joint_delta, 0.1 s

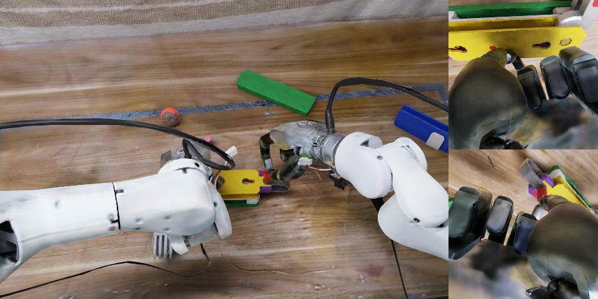R joints -34 -52 -29 -130 -30 -35 42, 512 -114 96, 1 35 -94, -100 3 0, 0, tips -3 -155 237, -5 -159 236, 5 -144 145, 30 -140 147, 46 -147 132. L joints -17 29 95 -107 -69 71 63, 544 -14 59, 14 -23 -96, 88 48 1, 0, tips -37 162 223, -40 169 226, -22 150 141, 1 149 140, 15 160 128. Camera 29 42 881, 57 -9 -82, -15 -99 0

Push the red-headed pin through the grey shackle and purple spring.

R497502495506498504491500l500500500 L501500501500499501499500t500500500i500500500
